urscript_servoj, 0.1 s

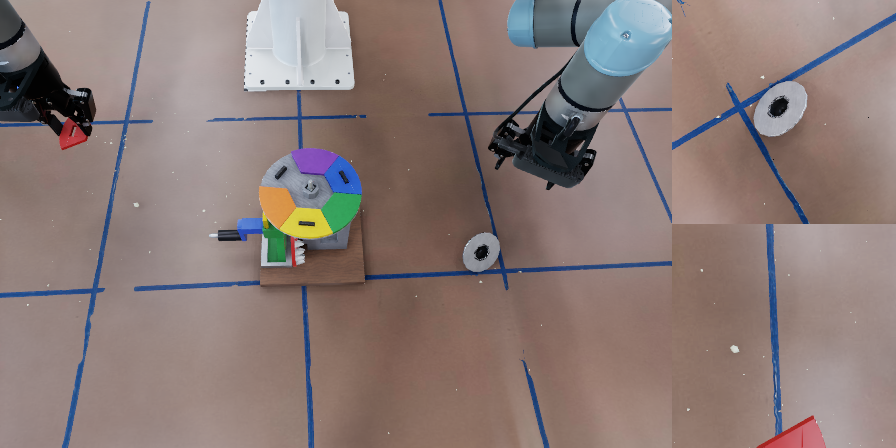R joints 41 -96 128 -84 116 62, 340 -416 156, 0 0 -100, -7 -100 0, 47. L joints -53 -109 -110 -81 -123 -16, 492 376 178, -1 4 -100, -52 -85 -3, 88. Camera 863 -5 804, -43 7 -90, 7 100 4
servoj([0.7124, -1.6777, 2.2278, -1.4731, 2.0225, 1.0897]) # right
rq_move(118) # right
servoj([-0.9174, -1.8962, -1.9235, -1.4155, -2.1535, -0.2751]) # left
rq_move(0) # left

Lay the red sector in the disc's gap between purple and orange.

servoj([0.7332, -1.3668, 2.1321, -1.7052, 2.0319, 1.2221]) # right
rq_move(231) # right
rq_move(1) # left
